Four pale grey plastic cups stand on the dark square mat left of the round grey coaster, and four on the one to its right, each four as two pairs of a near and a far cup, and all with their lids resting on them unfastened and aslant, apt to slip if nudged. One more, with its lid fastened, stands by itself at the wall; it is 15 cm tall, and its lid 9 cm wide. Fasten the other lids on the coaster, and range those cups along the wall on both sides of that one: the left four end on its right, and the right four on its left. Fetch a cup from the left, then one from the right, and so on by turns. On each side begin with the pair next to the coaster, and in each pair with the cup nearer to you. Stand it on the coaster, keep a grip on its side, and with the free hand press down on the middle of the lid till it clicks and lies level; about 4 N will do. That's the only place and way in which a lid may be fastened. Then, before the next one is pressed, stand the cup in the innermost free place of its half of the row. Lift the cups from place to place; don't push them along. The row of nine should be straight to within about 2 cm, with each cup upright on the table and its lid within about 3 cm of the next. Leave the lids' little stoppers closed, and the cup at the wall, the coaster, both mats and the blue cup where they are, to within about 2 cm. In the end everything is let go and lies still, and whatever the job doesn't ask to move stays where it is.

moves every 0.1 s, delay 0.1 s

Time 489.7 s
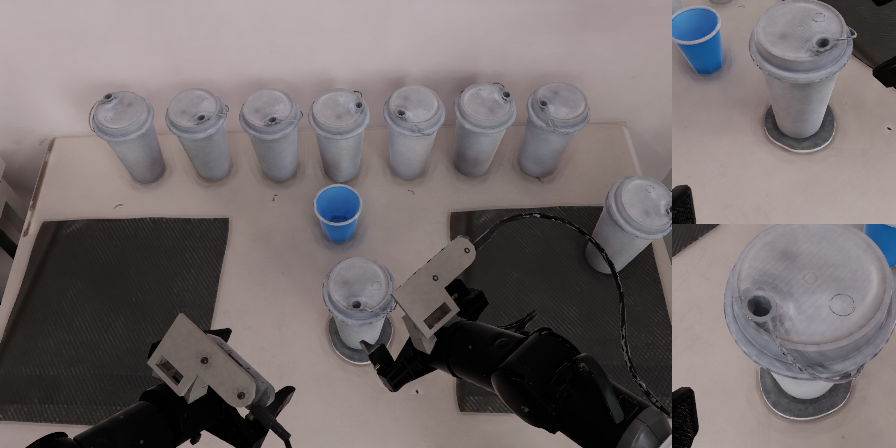C559 R508671321454570555575497566093 L471662307554561558574498433093

L500504502
L500502501
hold
hold
hold
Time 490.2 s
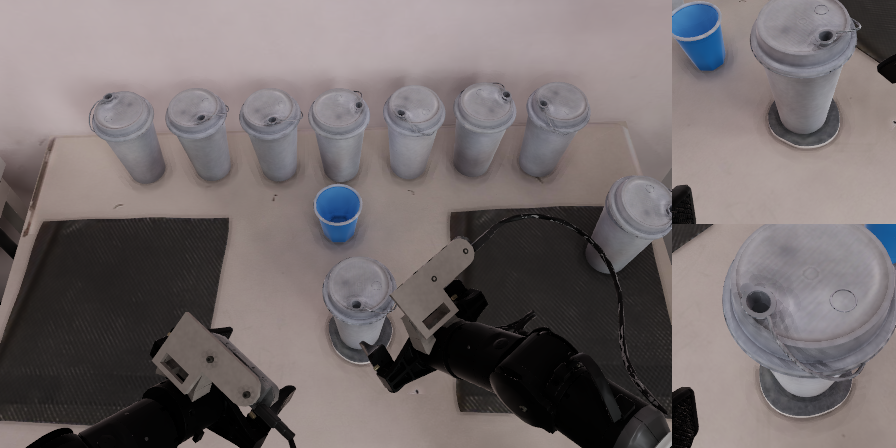C559 R508672321455570555575497566093 L471663307553562558574500432093

hold
R497504504
R494507508
R488515515
R485517519
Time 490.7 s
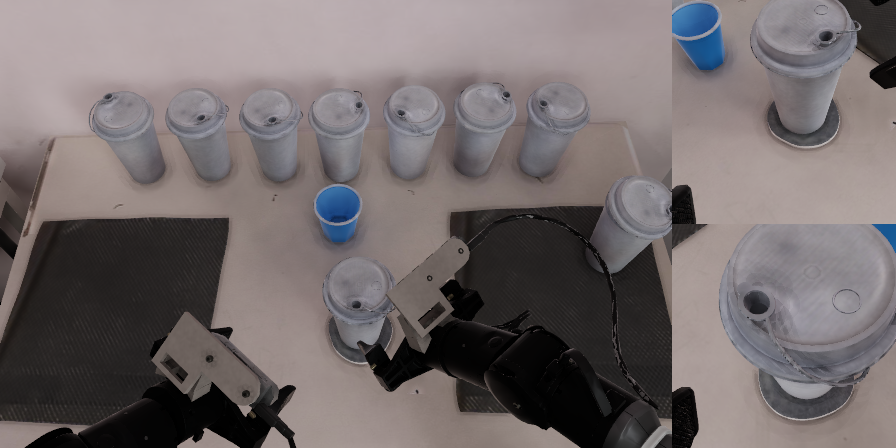C559 R507674322455571554575497566093 L471663307553562558574499433093

R487512517
R488508516
R489505514
R490504513
R492503512
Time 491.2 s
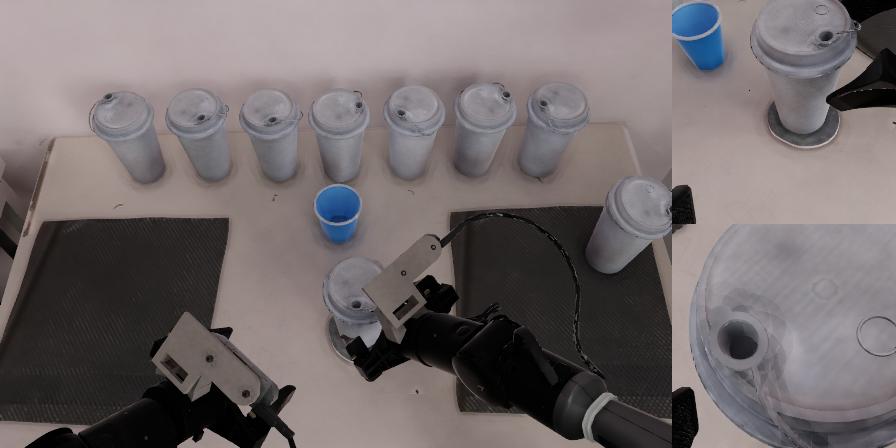C559 R502682327455572553574497567093 L471663307553562558574499433093

R494500511
R496497508
R496496507
R496497508
R496498508
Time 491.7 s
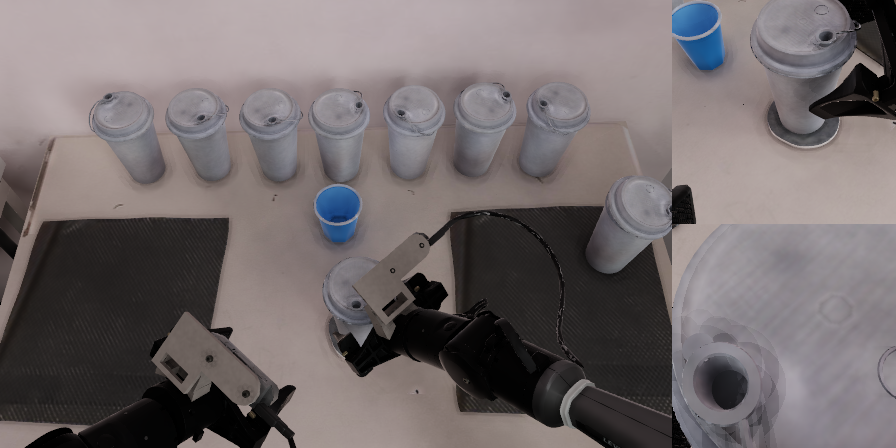C559 R499685329455572553574497567093 L471663307553562558574499433093

R496497508
R497495507
R498493506
R499492505
R500491504
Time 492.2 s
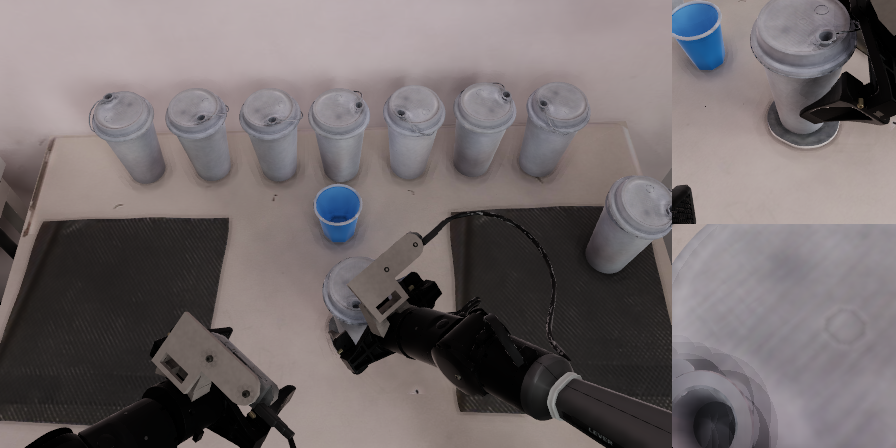C559 R498687331455572553574497567093 L471663307553562558574499433093

R500491504
R500491504
R500492503
R500493502
R501495501
R501496501
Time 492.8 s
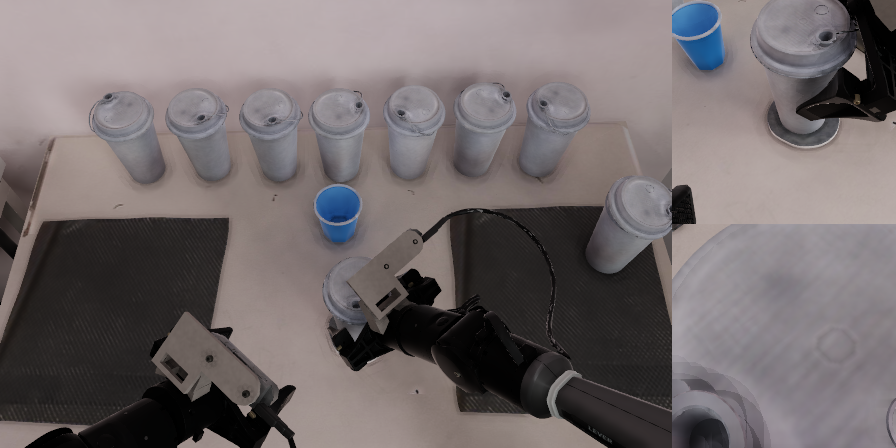C559 R498686332455571554574497567093 L471663307553562558574499433093

R500497500
hold
hold
hold
hold
R500500500500500500495
